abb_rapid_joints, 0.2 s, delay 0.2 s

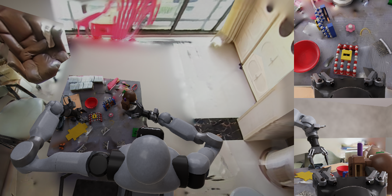R joints -20 59 -45 89 49 12 -21, 458 184 161, 27 96 0, 96 -27 0, 87. L joints 137 -3 -86 -84 -33 6 59, 394 491 81, 24 -39 -89, -89 -46 -3, 84. Camera -130 -1 1291, 52 3 -86, 8 -100 1
T_ROB_R: MoveAbsJ [-20.1,59.2,-45.1,89.3,48.5,12.3,-21.4], vmax, fine, tool0;
T_ROB_R: g_MoveTo 86.7;
T_ROB_L: MoveAbsJ [137.4,-2.7,-86.4,-84.0,-33.0,5.6,59.5], vmax, fine, tool0;
T_ROB_L: g_MoveTo 84.4;

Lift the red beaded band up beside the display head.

T_ROB_R: g_MoveTo 87.3;
T_ROB_L: MoveAbsJ [138.2,1.1,-85.6,-80.4,-30.1,2.8,62.0], vmax, fine, tool0;
T_ROB_L: g_MoveTo 85.2;
